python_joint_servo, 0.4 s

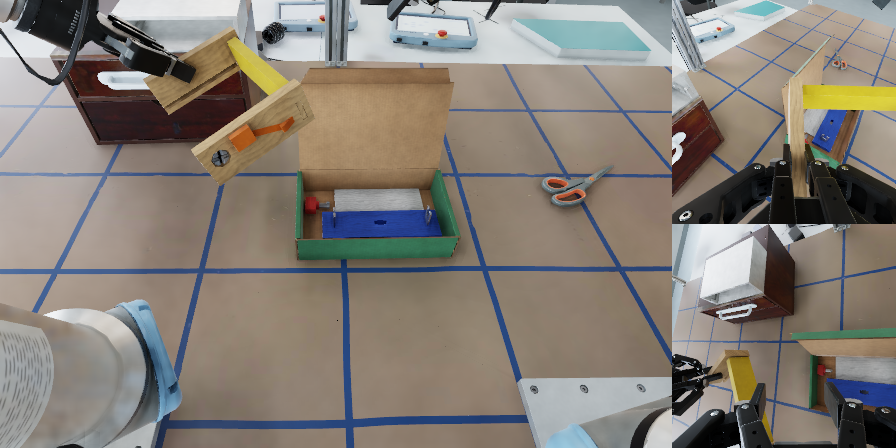R joints 104 -103 107 -121 -67 18, 437 -24 388, 30 48 -82, 10 -88 -47, 61. L joints -62 -66 -127 -78 42 84, 431 220 298, 34 -66 -67, -85 -52 9, 15. Camera -78 32 577, 65 -3 -76, -2 -100 2
right.servo_j([1.817, -1.790, 1.860, -2.120, -1.176, 0.314])
right.gripper.move(0.061)
left.servo_j([-1.084, -1.150, -2.212, -1.357, 0.725, 1.458])
left.gripper.move(0.015)

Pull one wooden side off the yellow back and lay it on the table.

right.servo_j([1.409, -1.998, 2.013, -1.472, -0.617, -0.231])
right.gripper.move(0.060)
left.servo_j([-1.378, -1.443, -2.001, -1.528, 0.579, 1.867])
left.gripper.move(0.000)
